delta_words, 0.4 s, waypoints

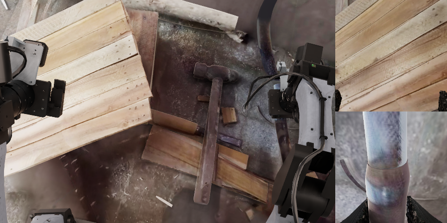R 298 1010 285, -1 100 -3, 100 1 -1, 34. L -254 737 264, 7 86 51, 98 3 -19, 94. Camera 1049, 0 96 28, 100 0 0

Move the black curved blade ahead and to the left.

R left 9 up 8 away 10 tipaway 0 close 34 L right 0
